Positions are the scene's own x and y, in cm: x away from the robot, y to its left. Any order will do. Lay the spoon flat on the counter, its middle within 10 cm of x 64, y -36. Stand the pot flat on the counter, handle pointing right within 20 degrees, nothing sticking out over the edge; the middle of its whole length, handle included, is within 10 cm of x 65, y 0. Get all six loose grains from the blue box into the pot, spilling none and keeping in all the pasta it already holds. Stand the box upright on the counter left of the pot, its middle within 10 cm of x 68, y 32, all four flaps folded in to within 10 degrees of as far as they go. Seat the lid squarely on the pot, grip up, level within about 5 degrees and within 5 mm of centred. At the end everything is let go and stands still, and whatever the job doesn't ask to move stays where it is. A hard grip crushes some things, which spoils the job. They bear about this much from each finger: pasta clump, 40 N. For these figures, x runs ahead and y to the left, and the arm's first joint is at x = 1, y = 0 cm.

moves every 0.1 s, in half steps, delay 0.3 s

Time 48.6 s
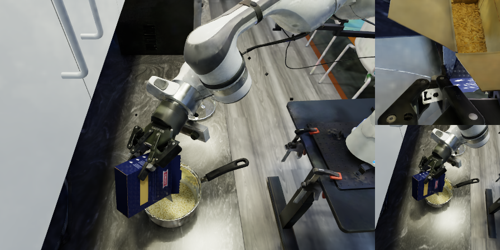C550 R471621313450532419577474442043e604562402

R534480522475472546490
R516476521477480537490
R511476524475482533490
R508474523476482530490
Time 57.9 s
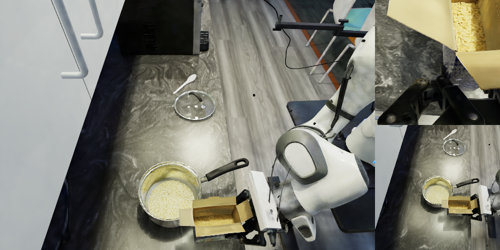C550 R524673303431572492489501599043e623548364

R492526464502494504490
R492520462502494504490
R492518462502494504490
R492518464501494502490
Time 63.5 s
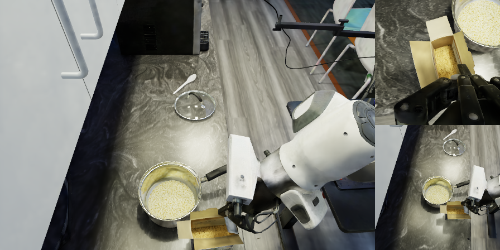C550 R518640301452588499515509598001e633540370

R460516465483548477525
R459520464483548477519
R459524462483548477523
R459528462483548477515
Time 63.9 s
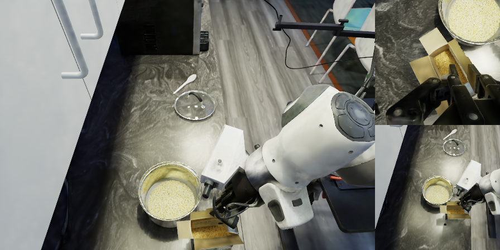C550 R514637301459591503540515590025e630542369

R459532464483548477526
R459534464481548478519
R462538465481548478524
R464540464483548477515
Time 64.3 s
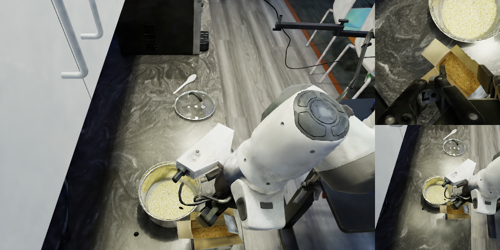C550 R509637301468595505563518576051e623547366

R468544464483548477512
R470546463483548477505
R475550463481548478500
R478552466481548478500
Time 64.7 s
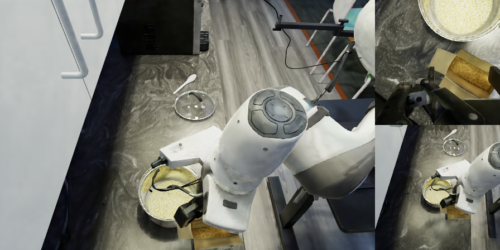C550 R504639300476597504581518556076e617553364

R485554467483548477500
R490556469483546477500
R495572469487532482500
R500588471493518484500
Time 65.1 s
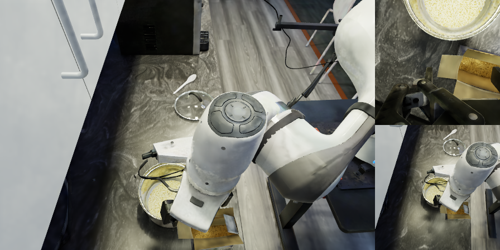C550 R500644299484599501594515531078e611559362

R506594473497508484500
R508592474498502486500
R513566475497500488500
R519550474497500488500
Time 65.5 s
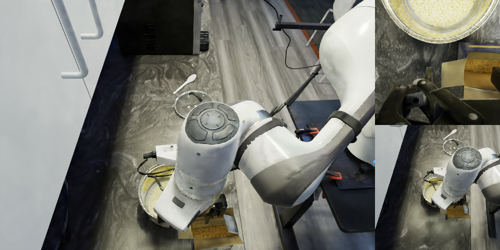C550 R499651299491600499598509515078e607563361

R524540476499498487500
R529530476499498487500
R530512475499498487492
R533494476499498487492
R538480476497498488484
R539468480498498490490
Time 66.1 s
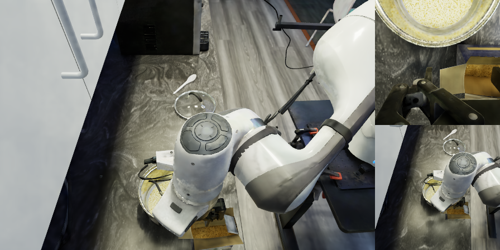C550 R500655299493600499599507514077e606565360

R553470482500500489487
R570478486499500487494
R583496489499498487500
R587510494499498487500
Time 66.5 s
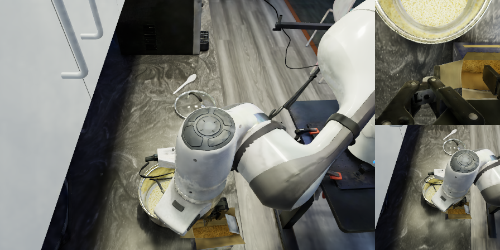C550 R501651299494600500599506514059e607564361

R581516494500498489500
R567520492499498492500
R554522489498498495500
R538528487496498495500
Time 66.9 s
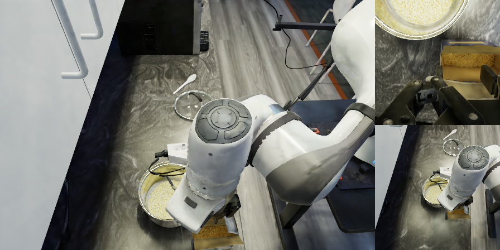C550 R508647299496600501599504513054e611559362

R528532485496498495500
R521532484496498495500
R519534483496500495500
R517534484496500495500
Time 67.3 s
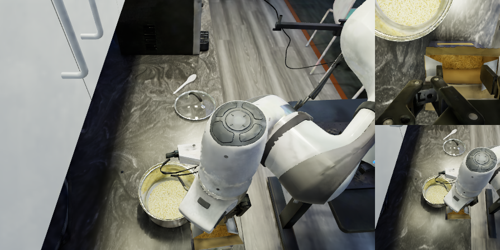C550 R513649300497600502599503514054e614556363

R515534484496498495500
R512530483496498495500
R510526484496498495500
R510522484496498495500
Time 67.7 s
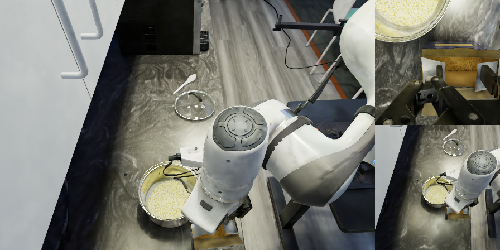C550 R514651300497600501599503514054e614555363

R510520484496498495500
R510520482496498495500
R510520482496498495500
R508518483496498495500
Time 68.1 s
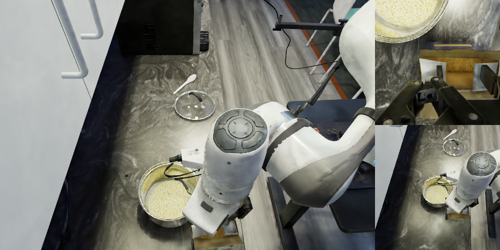C550 R515652300497600501599502514054e614556363

R504514485
R503510488
R502510490
R501510493
R500510496
